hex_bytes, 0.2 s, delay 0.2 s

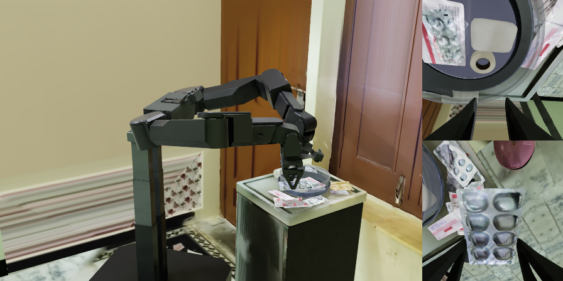R 274 693 1488, 8 100 0, -4 1 -100, 63. L 302 704 1679, -23 96 13, -74 -8 -67, 35. Base. Camera 804, 0 34 94, 100 0 0

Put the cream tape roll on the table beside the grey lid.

8008008008008008006B882A7F082E8078817047A5800800800
